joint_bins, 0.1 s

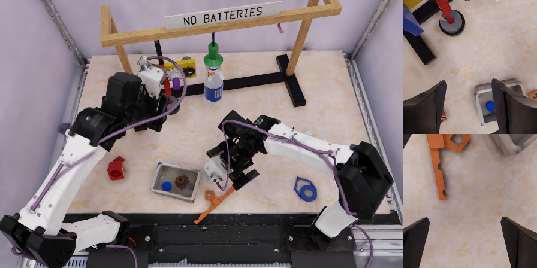R joints 48 92 68 -53 -21 -79, 194 -43 101, -16 40 -90, 78 61 14, 87. L joints -26 68 77 -49 -2 2, 292 173 282, 70 -31 -64, -44 -90 -4, 55. Camera -157 16 960, 49 4 -87, 1 -100 -4

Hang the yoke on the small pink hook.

130 129 128 126 130 129 255 131 128 128 126 132 130 159
